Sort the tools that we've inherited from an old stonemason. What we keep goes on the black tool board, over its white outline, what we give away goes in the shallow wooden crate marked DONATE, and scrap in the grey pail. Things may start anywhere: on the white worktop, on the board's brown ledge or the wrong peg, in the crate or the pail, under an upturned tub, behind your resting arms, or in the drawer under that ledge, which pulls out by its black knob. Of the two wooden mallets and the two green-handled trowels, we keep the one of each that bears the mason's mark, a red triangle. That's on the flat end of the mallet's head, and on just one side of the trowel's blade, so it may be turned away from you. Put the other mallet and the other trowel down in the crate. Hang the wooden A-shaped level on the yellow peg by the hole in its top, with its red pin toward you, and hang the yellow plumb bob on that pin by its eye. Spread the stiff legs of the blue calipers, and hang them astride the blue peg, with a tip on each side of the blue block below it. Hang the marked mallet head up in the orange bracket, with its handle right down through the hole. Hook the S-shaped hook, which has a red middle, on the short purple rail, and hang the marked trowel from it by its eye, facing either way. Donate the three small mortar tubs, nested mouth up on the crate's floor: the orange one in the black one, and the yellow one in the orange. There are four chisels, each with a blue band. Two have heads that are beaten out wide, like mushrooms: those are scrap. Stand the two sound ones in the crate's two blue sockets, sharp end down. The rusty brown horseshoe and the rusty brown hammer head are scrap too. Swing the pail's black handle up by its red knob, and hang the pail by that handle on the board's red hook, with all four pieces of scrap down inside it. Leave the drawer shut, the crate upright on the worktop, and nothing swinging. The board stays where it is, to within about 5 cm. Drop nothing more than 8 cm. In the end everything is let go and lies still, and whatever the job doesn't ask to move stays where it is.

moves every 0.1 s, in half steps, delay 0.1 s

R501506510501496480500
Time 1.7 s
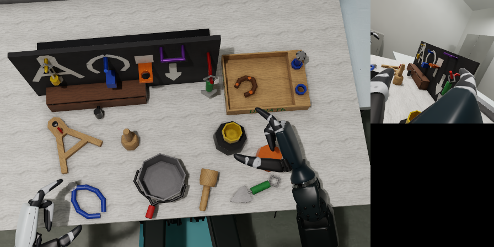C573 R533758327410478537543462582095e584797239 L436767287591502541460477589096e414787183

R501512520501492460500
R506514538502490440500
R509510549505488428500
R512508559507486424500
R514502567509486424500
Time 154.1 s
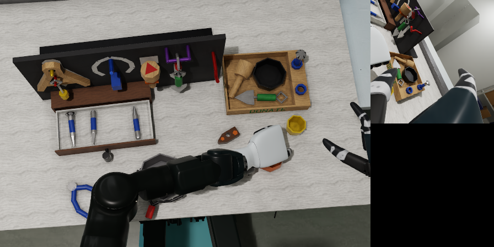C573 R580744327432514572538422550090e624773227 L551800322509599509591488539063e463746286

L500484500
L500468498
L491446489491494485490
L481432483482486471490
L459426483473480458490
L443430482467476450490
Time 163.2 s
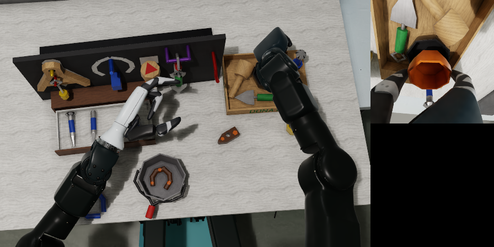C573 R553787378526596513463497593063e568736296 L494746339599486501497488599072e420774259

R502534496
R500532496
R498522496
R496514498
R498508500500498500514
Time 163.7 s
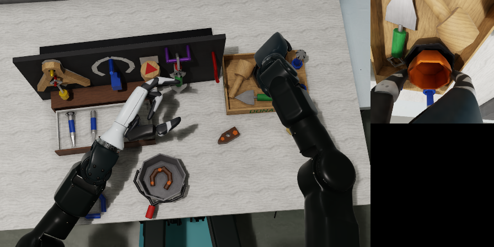C573 R554792377527596513464498593063e568738296 L494746339599486501497488599072e420774259

R498506502500498500511
R500504502500498500522
R502504502498498500515
R500502502500498502509
hold
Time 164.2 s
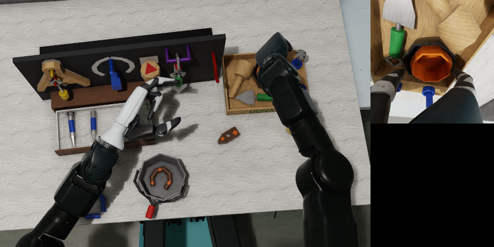C573 R555792378527595513463498593076e567738296 L494746339599486501497488599072e420774259

R496500500e500492502
Re498492502
hold
hold
hold
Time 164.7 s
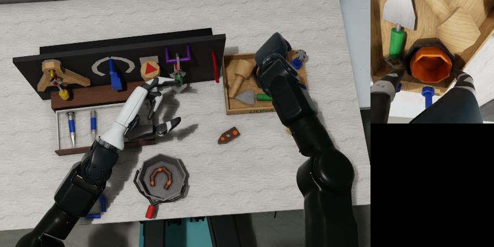C573 R554793378527595513462498593076e567738296 L494746339599486501497488599072e420774259

hold
hold
hold
R498488500
R496476500
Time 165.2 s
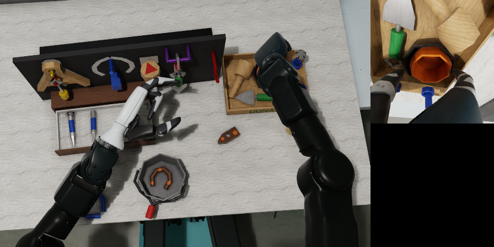C573 R554792378526596513462497592076e568737296 L494746339599486501497488599072e420774259

R496456498
R494440498
R503422484500494500500
R514412471500486500500
R540434436500480502496
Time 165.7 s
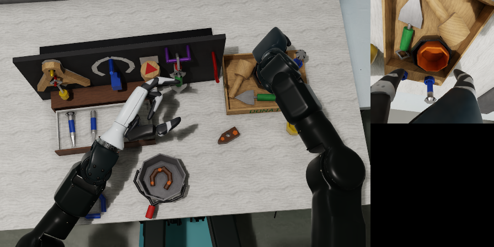C573 R551778374525596514457498590076e577733295 L494746339599486501497488599072e420774259

R564464404498478500500e655484454
R579510387496482500500e656498438
R589536387496486496500
R576552403496488496500
R562560414494490498500
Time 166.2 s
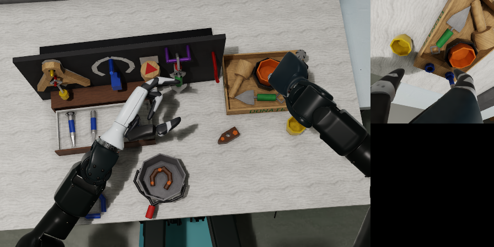C573 R560775354521596518442497582076e602731286 L494746339599486501497488599072e420774259

R544556437496494500500
R533548452496496500500
R522530473e523502479
R513516489e510496493
R506504498
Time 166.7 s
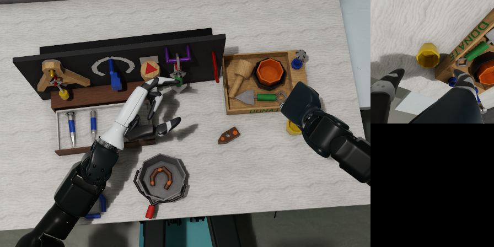C573 R567785342520596517438500579076e613735277 L494746339599486501497488599072e420774259

hold
hold
hold
R502518500
R502536502
R506548500
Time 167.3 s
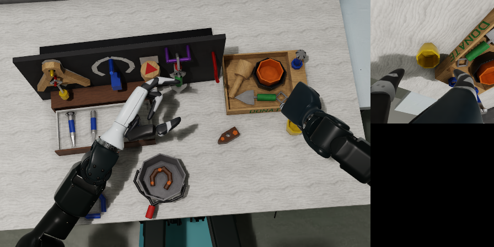C573 R567786343520596518438498578076e613735277 L494746339599486501497488599072e420774259

R506552498
R504548498
R504546498
R500532494498498498484
R501520490498498498484
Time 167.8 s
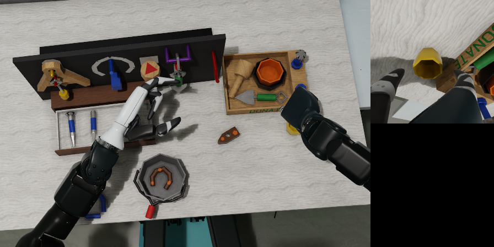C573 R569795343520596517438499578068e613739276 L494746339599486501497488599072e420774259

R501510492500500500479
R500508494500500500487
R500506496500500500460
R502504498500500498460
R502504498500500498460
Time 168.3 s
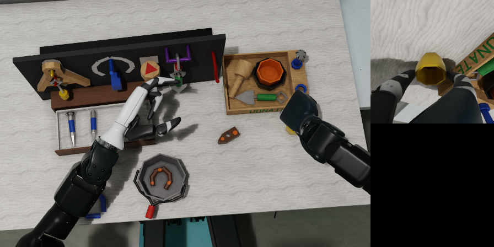C573 R568796342520597517438499578045e613740276 L494746339599486501497488599072e420774259

R502504498500500500460
R500504498500500500460
R500504498
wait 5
R498478494
R497454490498504500490
R484416503500514500490
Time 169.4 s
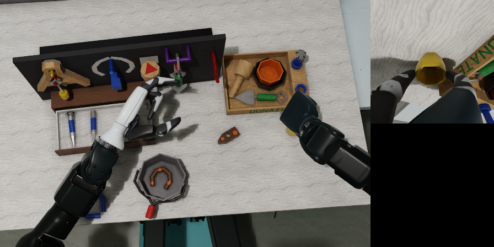C573 R568796340521597516438501579045e612740277 L494746339599486501497488599072e420774259

R468384526506522500490
R447392573508524502490
R431416608508522504490
R430456626506520502490
R428482626504516502490e363472570
